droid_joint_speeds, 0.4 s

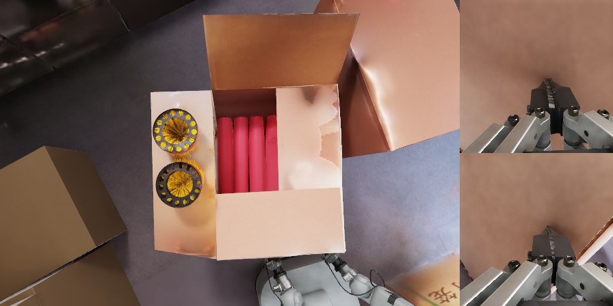R joints -80 60 -19 73 -4 24 27, 294 -84 425, 84 39 -38, 51 -80 31, 0. L joints 85 -81 -3 -70 -38 -41 -15, 342 175 430, 92 14 -36, 29 -87 40, 0. Camera 723 268 1794, 8 -2 -100, -24 -97 0

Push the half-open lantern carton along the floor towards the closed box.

[0.01, -0.02, 0.00, 0.00, 0.01, 0.01, -0.02, 1.00, -0.01, -0.03, 0.01, -0.02, 0.02, -0.01, -0.04, 1.00]
